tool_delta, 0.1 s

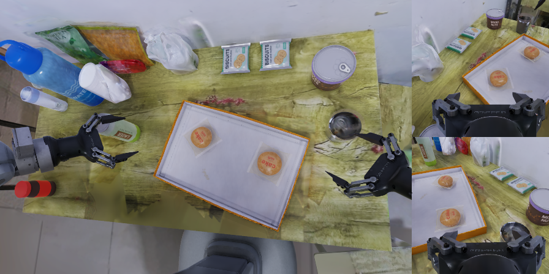R 135 594 64, -58 67 47, 63 0 78, 101. L -358 544 124, 63 71 31, 44 0 -90, 101. Camera 719, -27 94 18, 96 28 0

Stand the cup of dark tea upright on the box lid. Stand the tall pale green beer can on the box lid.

R472546482496505503501 L479466450498510501501
